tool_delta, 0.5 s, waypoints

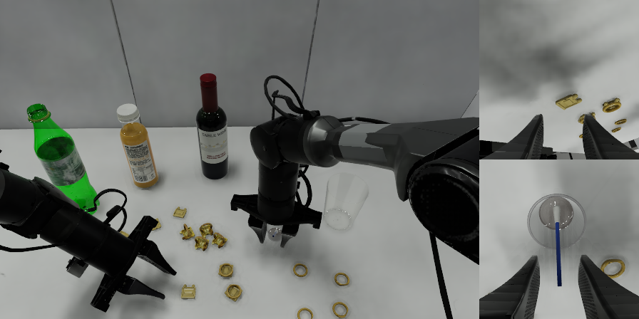R 58 517 347, 1 100 -2, 96 -2 -29, 29. L -126 519 264, 64 76 -8, 40 -25 88, 30. Camera 561, 0 69 72, 100 0 0

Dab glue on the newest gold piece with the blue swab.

R500500500500499500501 L544483447531520613499
